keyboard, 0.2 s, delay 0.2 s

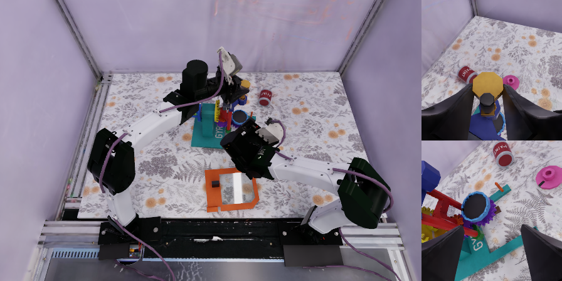R 133 780 503, 34 26 90, 77 48 -43, 70. L 99 656 599, 90 11 43, 42 8 -90, 32. Camera 965, -1 86 51, 100 1 0

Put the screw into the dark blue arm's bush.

L> f2 x32
